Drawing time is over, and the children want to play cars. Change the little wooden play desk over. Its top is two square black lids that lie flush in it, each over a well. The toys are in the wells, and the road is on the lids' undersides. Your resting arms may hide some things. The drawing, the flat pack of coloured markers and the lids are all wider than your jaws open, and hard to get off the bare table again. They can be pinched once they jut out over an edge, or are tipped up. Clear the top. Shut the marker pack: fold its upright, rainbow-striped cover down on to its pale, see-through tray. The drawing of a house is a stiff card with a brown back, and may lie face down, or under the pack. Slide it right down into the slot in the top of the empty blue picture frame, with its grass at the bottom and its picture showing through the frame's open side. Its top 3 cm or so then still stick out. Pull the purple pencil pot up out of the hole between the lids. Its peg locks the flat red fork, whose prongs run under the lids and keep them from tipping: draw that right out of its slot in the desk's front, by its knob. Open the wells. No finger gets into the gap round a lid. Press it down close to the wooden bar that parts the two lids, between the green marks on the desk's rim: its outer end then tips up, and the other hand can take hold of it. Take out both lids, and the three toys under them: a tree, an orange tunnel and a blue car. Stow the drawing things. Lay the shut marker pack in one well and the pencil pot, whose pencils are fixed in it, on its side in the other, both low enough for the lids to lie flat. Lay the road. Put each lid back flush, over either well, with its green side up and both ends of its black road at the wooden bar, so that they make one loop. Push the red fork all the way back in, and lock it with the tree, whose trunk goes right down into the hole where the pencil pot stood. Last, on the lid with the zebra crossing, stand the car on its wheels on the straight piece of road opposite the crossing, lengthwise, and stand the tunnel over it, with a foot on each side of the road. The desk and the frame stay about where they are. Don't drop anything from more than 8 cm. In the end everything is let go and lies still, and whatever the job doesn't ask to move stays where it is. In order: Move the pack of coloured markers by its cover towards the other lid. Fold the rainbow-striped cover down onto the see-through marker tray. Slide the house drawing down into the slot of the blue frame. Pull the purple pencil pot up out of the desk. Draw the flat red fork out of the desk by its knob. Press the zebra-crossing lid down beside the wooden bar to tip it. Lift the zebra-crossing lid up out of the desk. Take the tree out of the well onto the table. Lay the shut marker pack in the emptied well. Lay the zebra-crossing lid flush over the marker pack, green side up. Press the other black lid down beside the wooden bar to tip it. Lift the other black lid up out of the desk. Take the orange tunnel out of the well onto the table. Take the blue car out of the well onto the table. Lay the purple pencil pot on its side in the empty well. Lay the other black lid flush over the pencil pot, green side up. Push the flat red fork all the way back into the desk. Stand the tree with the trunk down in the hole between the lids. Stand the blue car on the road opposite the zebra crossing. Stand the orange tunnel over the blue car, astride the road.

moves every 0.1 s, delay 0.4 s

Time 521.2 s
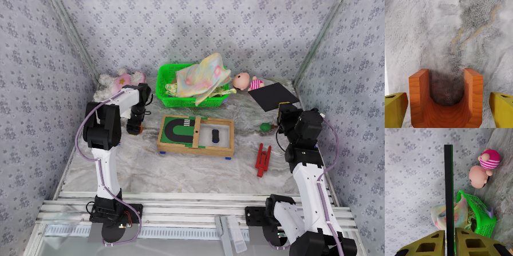C556 R578648376502524597516596476006 L424711394473596503503498600074

L516441491496504500500
L523435489495508500500
L537439487494516500500
L548446485492523501500
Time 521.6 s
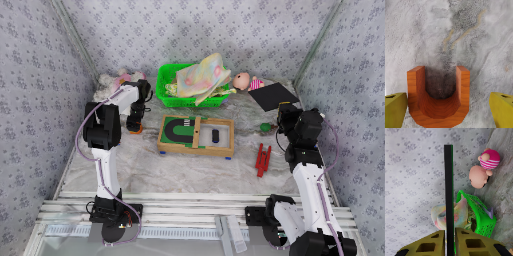C556 R578648376502524597516596476006 L424705397473596505503496600074

L561469483490532502500
L569489483489538503500
L572502481489541504500
L574503483491541504500
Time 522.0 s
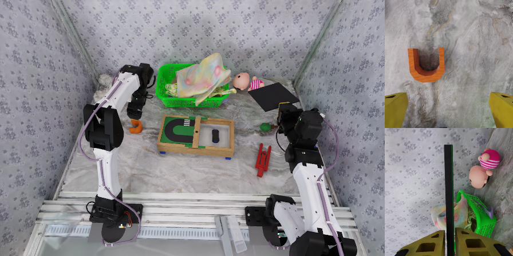C556 R578648376502524597516596476006 L433685401476596513511489599074

L575500483494541503500
L575498481495541503500
L574498475496541503500
L573499473497541503500
